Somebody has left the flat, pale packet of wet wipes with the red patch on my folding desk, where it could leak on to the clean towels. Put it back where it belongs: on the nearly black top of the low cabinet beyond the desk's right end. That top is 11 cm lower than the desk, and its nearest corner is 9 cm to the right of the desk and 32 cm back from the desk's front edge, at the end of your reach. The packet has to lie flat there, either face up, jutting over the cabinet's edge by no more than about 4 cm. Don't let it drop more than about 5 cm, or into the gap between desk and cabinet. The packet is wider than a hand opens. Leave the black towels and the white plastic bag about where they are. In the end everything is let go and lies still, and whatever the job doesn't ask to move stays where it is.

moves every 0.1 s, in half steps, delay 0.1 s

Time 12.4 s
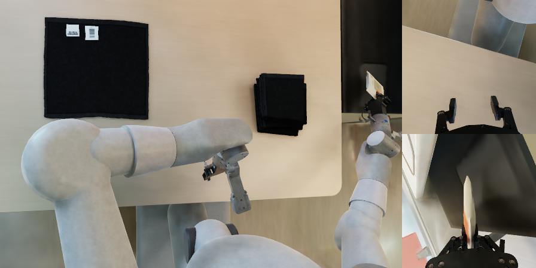C578 R722730296543554572465584458008e646664191 L555713225513591461406500467055e477617244

R503528510
R502510508
R500500506
R502496504
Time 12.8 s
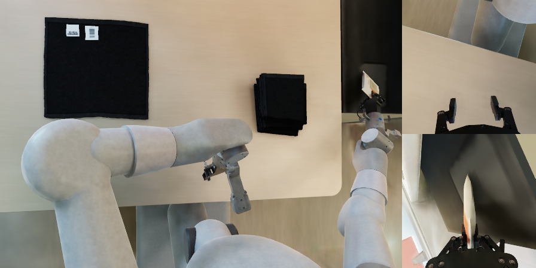C578 R723737298544554572464584459008e646660201 L555713225513591461406500467055e477617244

R502496502
R500496502
R500496504
hold
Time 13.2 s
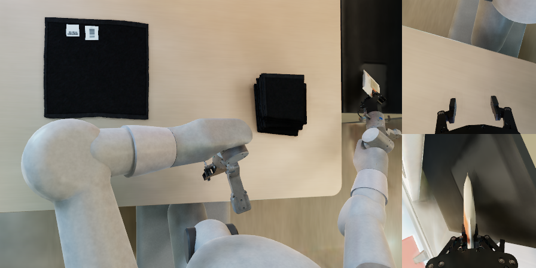C578 R723736299544554572465584459008e646659201 L555713225513591461406500467055e477617244

hold
hold
hold
R500500500498500502514
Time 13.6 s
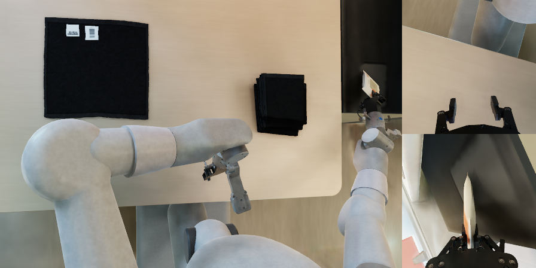C578 R723737299544554572464584459008e646659201 L555713225513591461406500467055e477617244

R498504498498500502509
R496508496496500504522
R492514492494500506515
R492514492494500506526
